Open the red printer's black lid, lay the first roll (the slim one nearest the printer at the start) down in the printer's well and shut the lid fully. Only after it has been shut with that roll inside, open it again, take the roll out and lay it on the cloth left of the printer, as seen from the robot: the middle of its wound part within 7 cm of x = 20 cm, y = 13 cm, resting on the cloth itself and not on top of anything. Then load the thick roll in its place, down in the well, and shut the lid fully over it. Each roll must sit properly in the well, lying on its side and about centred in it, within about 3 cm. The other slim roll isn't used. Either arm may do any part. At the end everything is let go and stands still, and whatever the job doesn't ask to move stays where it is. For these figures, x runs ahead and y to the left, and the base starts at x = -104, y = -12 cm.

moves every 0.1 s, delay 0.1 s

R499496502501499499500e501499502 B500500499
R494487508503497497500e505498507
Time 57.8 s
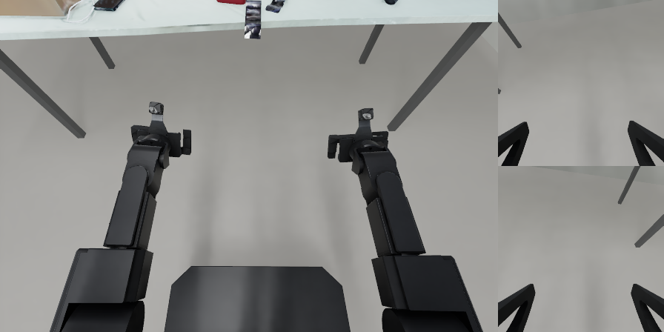C560 R572629349509553585599487498099e578606232 L442626353495552585599513498099e432606235

R489471517507494494500e511495514
R481452527511490490500e517492524
R474433532516488487500e521488532
R466423531519485485500e525484536
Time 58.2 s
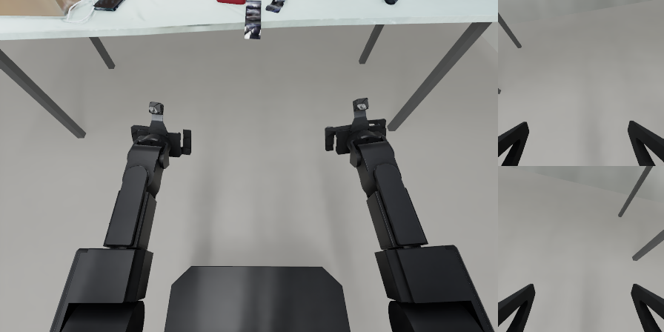C560 R568619355506545589597478504099e582604237 L442626353495552585599513498099e432606235

R458419526520483483500e528480539
R453416519522482482500e530475541
R446415510523480480500e531470543
R443419498523479479500e533464542
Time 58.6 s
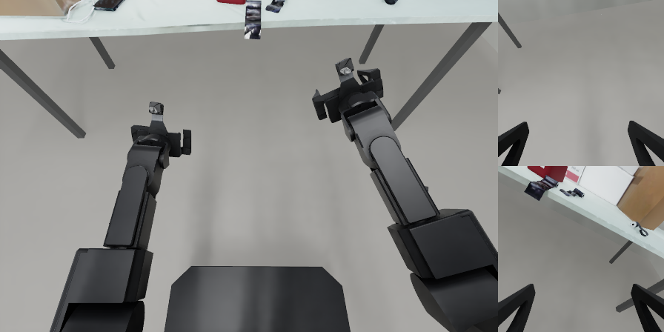C560 R552590365493520598587453516099e593596252 L442626353495552585599513498099e432606235

R442427487523478479500e533459540
R444437476523478478500e533455537
R448450466522478478500e532452533
R453463458520478478500e531449528
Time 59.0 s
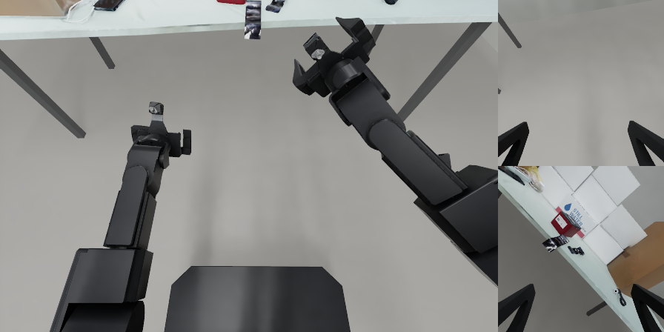C560 R532564361468495595563424518099e606580267 L442626353495552585599513498099e432606235

R461475453517479478500e529448523
R469485450515480479500e528448518
R479492448513481481500e526449512
R487501448510482482500e524450507
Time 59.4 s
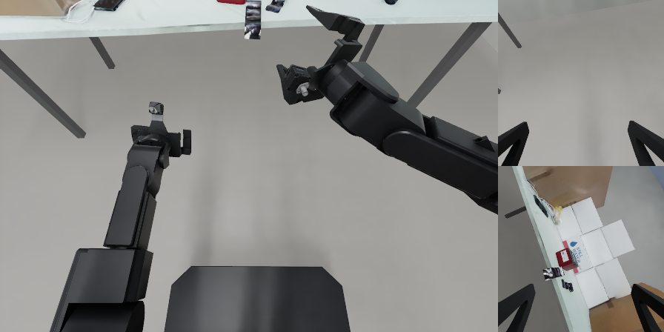C560 R518555344441489580533406511099e617560275 L442626353495552585599513498099e432606235

R496505449508484483500e523453502
R501507452506486485500e520457498
R506508455504488487500e518461495
R508507459503489489500e516466493
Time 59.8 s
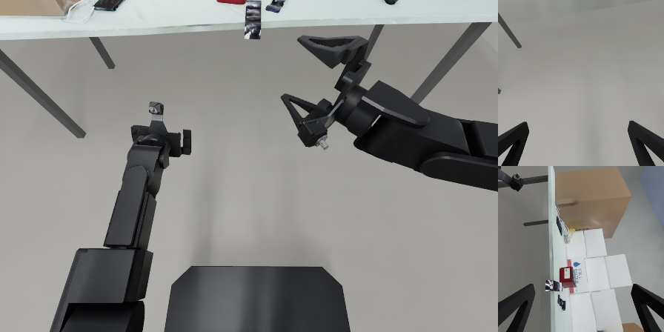C560 R517558326425496566510401505099e625543276 L442626353495552585599513498099e432606235

R509506464502491491500e514471492
R509504469501493493500e511476492
R507503474500495495500e509481493
R506500480500496496500e507486494
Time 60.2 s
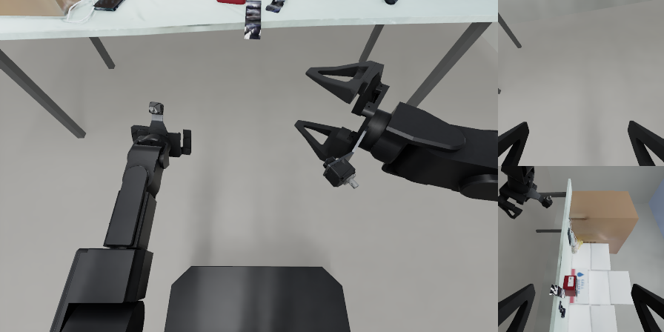C560 R520561314418504558497400504099e630533273 L442626353495552585599513498099e432606235

R503499486500497498500e504491496
R501498493e502495498
R499499496
R499498497
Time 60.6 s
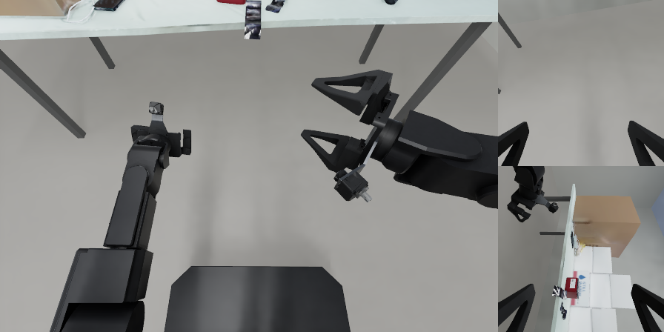C560 R522562311417507556495400504099e632530271 L442626353495552585599513498099e432606235

R499497497
R499497497
R499498498
hold
hold
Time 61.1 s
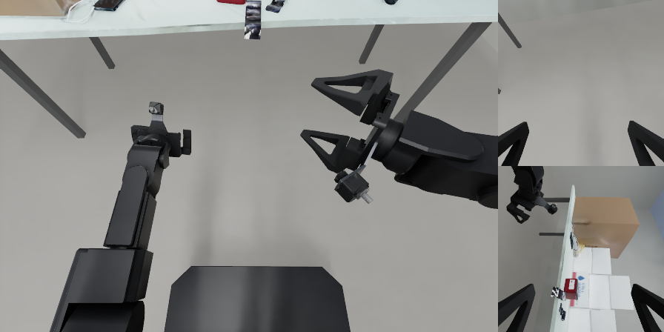C560 R522561310417506555495400504099e632529271 L442626353495552585599513498099e432606236

hold
L503495503501501500500e499499503
L511483512504505502500e496497510
L524464524509510504500e493495521
L535440536515515506500e488490535
L546419542519519508500e484485545
L557407538522523511500e481479551
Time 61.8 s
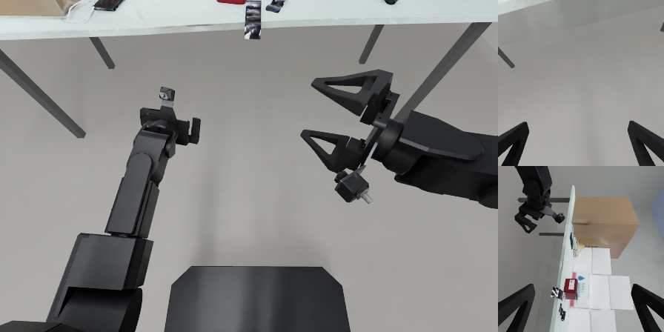C560 R521561310417506555495400504099e632529272 L452613361505543590597519485099e429603244

L568399531525527513500e480473556
L574397519526529516500e478466559
L576399505526530519500e477458560
L577406490526532521500e476450559
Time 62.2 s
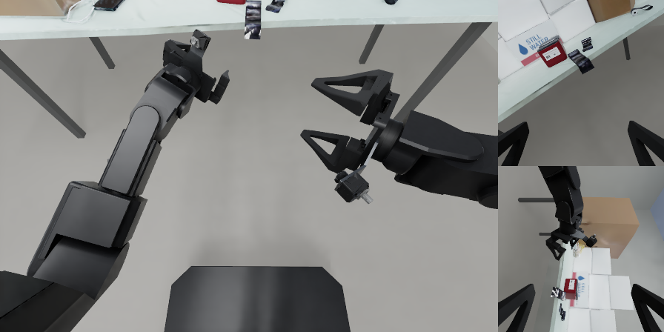C560 R522561310417506555495400504099e632529271 L480578372536517592581544460099e422592265

L574419475526532523500e476443556
L567436464524531526500e475436551
L557455456522530529500e476430545
L543471453520529531500e477426538
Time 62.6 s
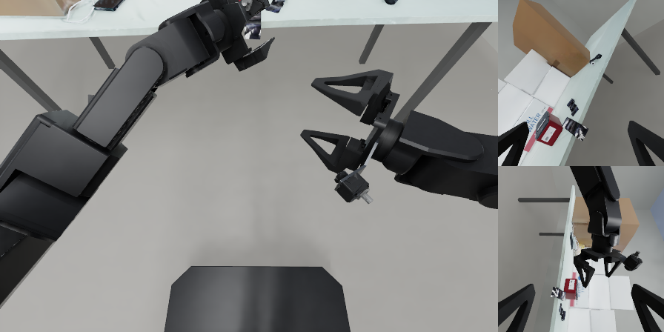C560 R522561310417506555495400504099e632529271 L508550361570508571539579453099e413570286

L527488453518526532500e478425529
L511502456515523532500e479425520
L496512460512520533500e480426512
L482517466509516532500e481428504
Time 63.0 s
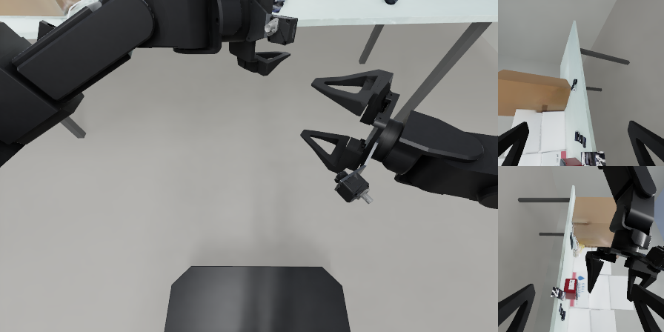C560 R522561310417506555495400504099e632529271 L518548344583530546485593467099e405542297

L470518472507513530500e482432497
L462520476505510529500e484438492
L456518480503507527500e485445488
L455515483502505523500e487452485
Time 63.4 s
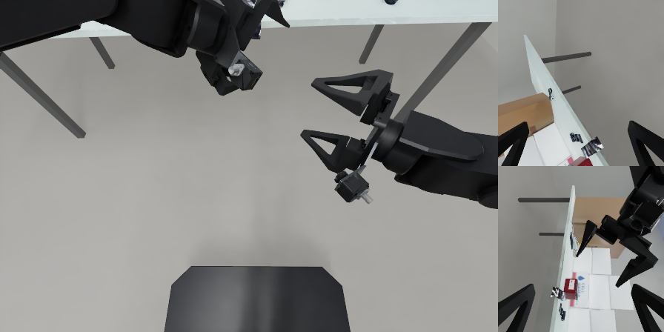C560 R521561310417506555495400504099e632529272 L505557334571560536444580479099e399517296

L456511485501503520500e488459484
L459509487500502517500e490467485
L468505488499502513500e492474487
L475503491500501510500e495481490
